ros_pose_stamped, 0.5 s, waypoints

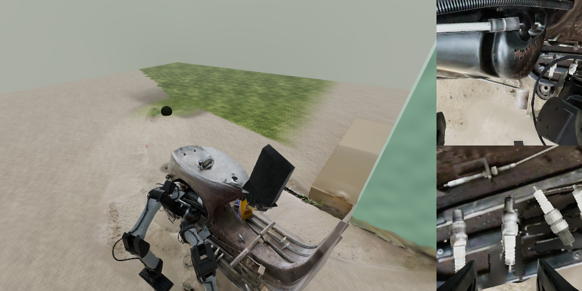R 299 98 70, 54 -22 -81, -38 -92 0, 46. L 272 273 309, 48 -1 -88, -1 -100 1, 98. Camera -298 -414 1273, 71 48 -51, 56 -83 0
right_pose: {position: {x: 0.2994, y: 0.0980, z: 0.0696}, orientation: {x: 0.934, y: -0.185, z: 0.299, w: 0.061}}
right_gripper: {position: 0.0456}
left_pose: {position: {x: 0.2725, y: 0.2734, z: 0.3095}, orientation: {x: 0.969, y: -0.003, z: 0.249, w: 0.006}}
left_gripper: {position: 0.0982}

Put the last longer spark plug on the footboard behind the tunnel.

right_pose: {position: {x: 0.3285, y: 0.0825, z: 0.0149}, orientation: {x: 0.927, y: -0.192, z: 0.314, w: 0.067}}
right_gripper: {position: 0.0469}
left_pose: {position: {x: 0.2726, y: 0.2734, z: 0.3097}, orientation: {x: 0.968, y: -0.003, z: 0.249, w: 0.006}}
